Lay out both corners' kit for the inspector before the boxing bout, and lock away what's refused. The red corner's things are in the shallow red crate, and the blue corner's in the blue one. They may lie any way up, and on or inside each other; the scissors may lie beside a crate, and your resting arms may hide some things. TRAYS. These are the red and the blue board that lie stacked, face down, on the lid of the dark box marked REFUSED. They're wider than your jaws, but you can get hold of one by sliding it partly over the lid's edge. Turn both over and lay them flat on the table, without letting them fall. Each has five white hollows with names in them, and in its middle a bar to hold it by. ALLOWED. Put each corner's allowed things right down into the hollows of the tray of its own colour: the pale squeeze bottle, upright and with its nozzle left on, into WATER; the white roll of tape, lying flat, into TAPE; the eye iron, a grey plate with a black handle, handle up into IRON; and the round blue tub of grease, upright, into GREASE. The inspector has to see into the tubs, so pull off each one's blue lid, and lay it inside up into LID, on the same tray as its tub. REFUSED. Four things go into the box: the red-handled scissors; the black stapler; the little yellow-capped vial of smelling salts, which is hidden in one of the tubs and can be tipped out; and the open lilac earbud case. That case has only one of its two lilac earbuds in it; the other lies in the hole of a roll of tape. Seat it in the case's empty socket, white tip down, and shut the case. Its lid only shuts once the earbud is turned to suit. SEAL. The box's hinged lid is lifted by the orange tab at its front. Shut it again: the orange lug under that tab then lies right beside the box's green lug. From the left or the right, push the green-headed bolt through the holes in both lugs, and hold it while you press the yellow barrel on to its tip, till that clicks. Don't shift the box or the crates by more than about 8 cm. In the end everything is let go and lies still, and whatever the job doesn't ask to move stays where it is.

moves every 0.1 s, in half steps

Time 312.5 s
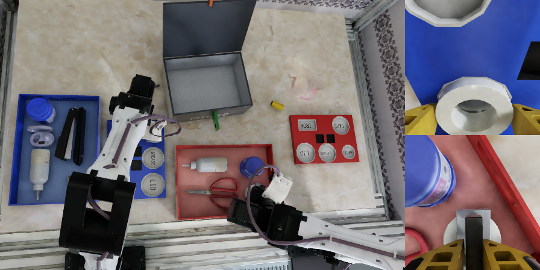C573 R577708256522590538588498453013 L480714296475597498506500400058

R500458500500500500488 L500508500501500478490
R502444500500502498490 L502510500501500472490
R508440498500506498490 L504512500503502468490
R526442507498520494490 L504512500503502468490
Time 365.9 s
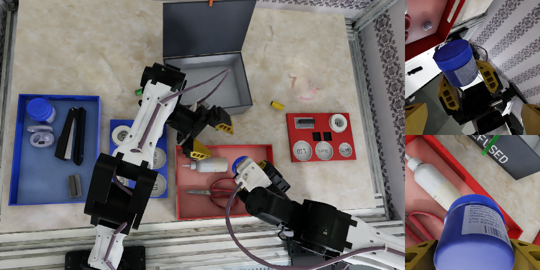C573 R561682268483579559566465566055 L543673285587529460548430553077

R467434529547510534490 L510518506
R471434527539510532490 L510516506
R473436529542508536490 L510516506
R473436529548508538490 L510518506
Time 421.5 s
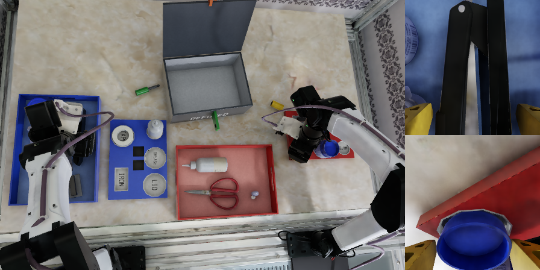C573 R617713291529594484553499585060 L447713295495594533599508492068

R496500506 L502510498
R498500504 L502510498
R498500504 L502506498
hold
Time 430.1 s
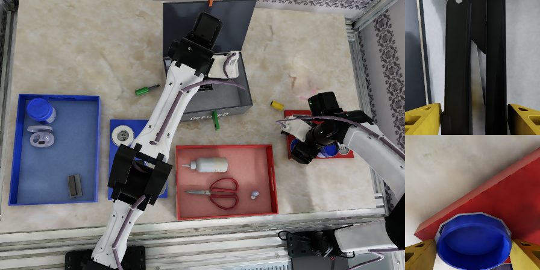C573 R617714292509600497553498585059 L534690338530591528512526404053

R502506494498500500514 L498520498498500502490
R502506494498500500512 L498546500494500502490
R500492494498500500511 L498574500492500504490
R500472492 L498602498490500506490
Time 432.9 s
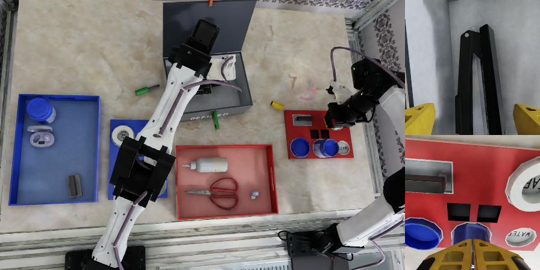C573 R635702307503599484599499512000 L536699341530591529512526404064

R505488484490518498500 L491450480
R507490484488516497500 L491448480
R507490484488512499500 L491450482
R507488484490510500500 L489460479
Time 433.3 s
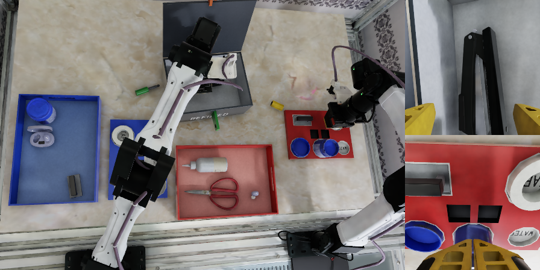C573 R635702307502599483600499508000 L536697341531591529512527404064

R505484486490508498500 L489464477
R505482486490506498500 L489464477
R503482486490506498500 L491464482
R503486484490504498500 L493470486
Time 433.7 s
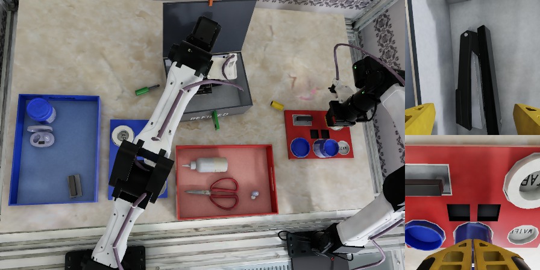C573 R635701307502598483600499506000 L535694339530591528511526404064

R503492482490504498500 L494482492
R503498484492502498500 L496498496
R504500492 L496508498
R504500498 L498510500
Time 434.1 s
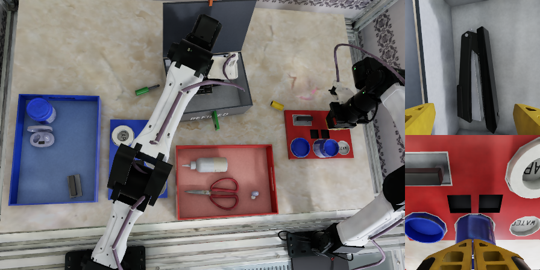C573 R635700305502598479600499504000 L535691338530591528511526404064

L500510502
L500510504
L500510504
L500508504
L500508502
L500508502
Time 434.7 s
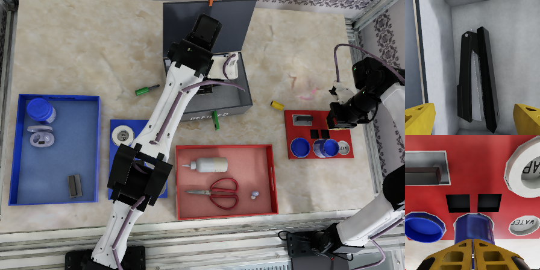C573 R635700305502598478600499504000 L535691338530591528511526404064

L500510502
L500510502
L500510502
R500518500 L500510502
R500534498 L500510502
R500556494 L500508502
R500572490 L500508502
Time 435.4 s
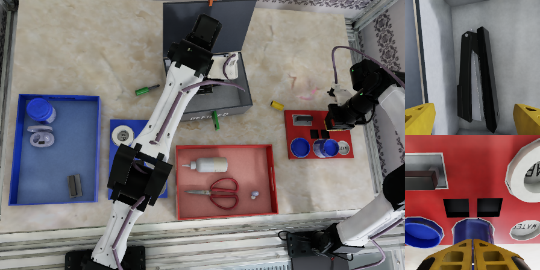C573 R635704304503598478600498504000 L535691338530591528511526404064

R502572492 L500508502
R502566498 L500508502
R502546502 L500508502
R500530502 L500508502
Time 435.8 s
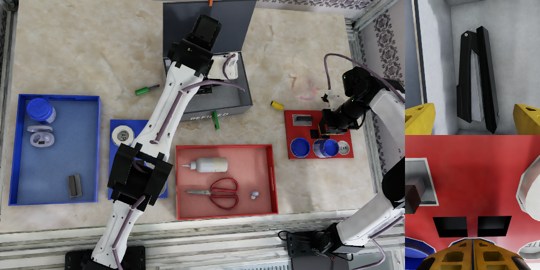C573 R635712304503598478600498504000 L534692338530591528511525404064

R500518498 L500506502
R499516488
R499514480
R499510480
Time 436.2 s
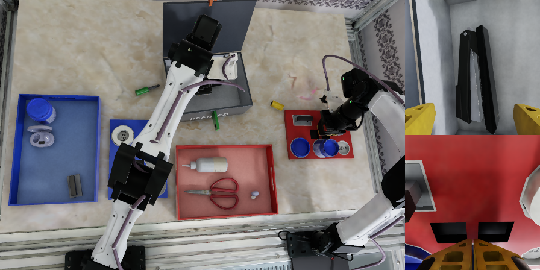C573 R635713303502597478600498504000 L534692338530591527511525404064

R501506482
R501500484
R501496484506498500500
R499492486508498500500
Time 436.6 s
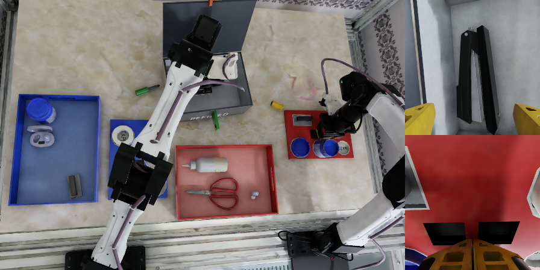C573 R636715301502597477600498503000 L535692338530591528511526404064

R499492486506498500500
R499492488
R499492488
R499492488
R496488500
R493482512
R495468514
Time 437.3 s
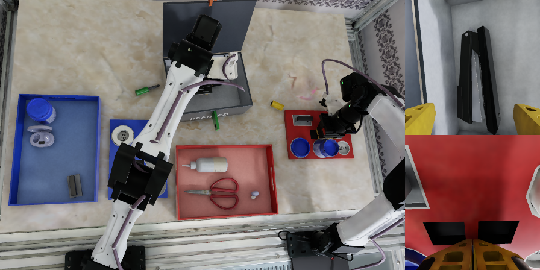C573 R636714301502598478600498503000 L535692338530591528511526404064

R495454516
R494440510
R492430504
R492434500
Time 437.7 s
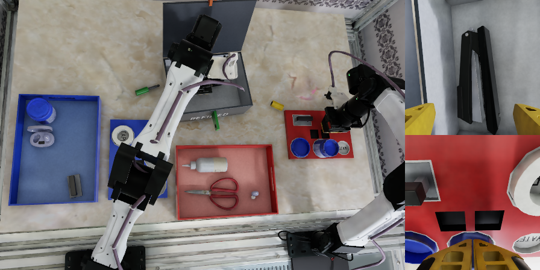C573 R636707305503598480600498503000 L535692338530591528511526404064

R492440496
R492460490
R492472490
R492480494
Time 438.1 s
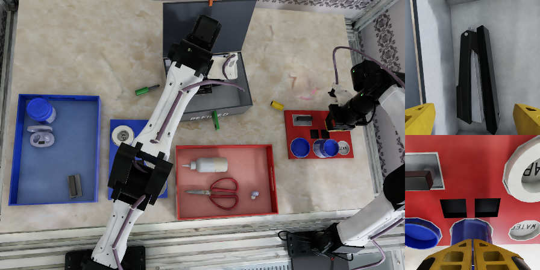C573 R636703304502598478600498503000 L534692338530591528511526404064

R492480498
R494482500
R496484500
R496486500
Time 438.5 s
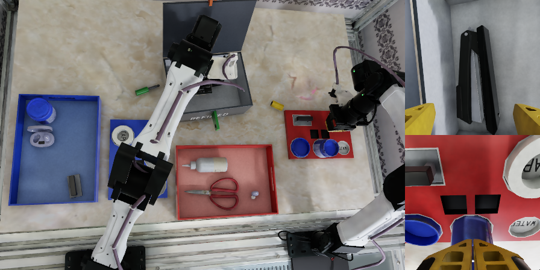C573 R636702304502597477600498503000 L534692338530591528511526404064

R496488502
R498490504
R498494504
hold
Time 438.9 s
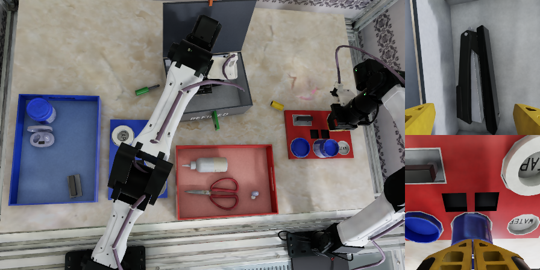C573 R636701304502598479600498503000 L534692338530591528511526404064

hold
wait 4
R500500494508500500540 L500492498500492500500
R502500490516500501540 L500486496496484500500
R503502480530500501540 L478476491492470500500
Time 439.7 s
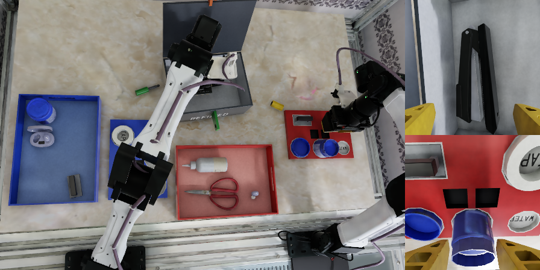C573 R635700302503598482600498503042 L534693338529592528515525404064

R505504480540500502533 L457466486488456499500
R507508486548500502526 L433460473486450499506
R506510500552500504510 L416454462484448499506
R507512512542500504500 L424448462488458499500
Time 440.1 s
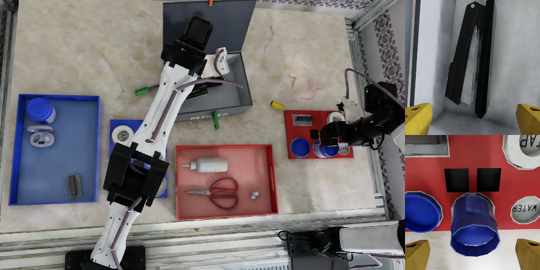C573 R635698294503600501600497504071 L526694336522594526534517407069

R507514518538500504500 L424438464494462498500
R505514518536500504500 L424442459494464498500
R506514510536500504500 L418450452492464498500
R505508512532500503500 L414450456494466498500
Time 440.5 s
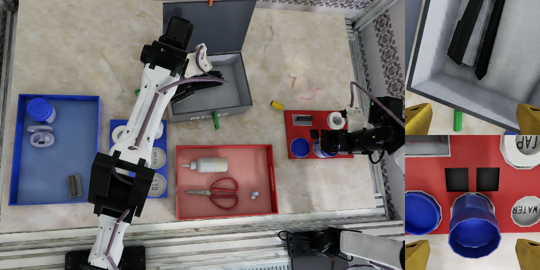C573 R635699292503599514600497504071 L514691332518595524549512414069

R505506518528500503500 L412454456494466500500
R505510520522500503500 L412456454494468500500
R503514518516500503500 L440460463498476500500
R503512518512500503500 L440462461498478500500
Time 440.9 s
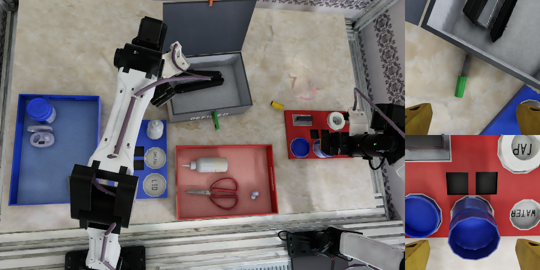C573 R636698292502598521600497504071 L501690328515596523561510422069

R505510518510500502500 L434464459496476500500
R503510516510500504500 L420464454496474500500
R503510514508500504500 L438462463498478500500
R503510512508502502500 L438462461498478500500
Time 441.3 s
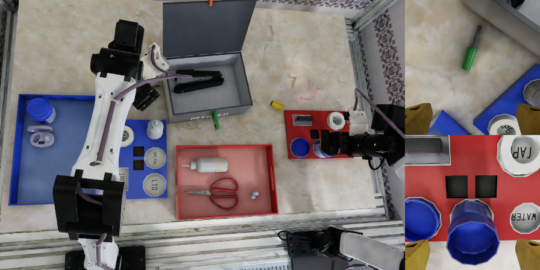C573 R636699293501597523600498503071 L490690324512597522570508429069

R501504512 L436466459496478500500
R502502508 L424470451494476500500
R502500506 L442468457496480500500
R500510498 L440470455496480500500
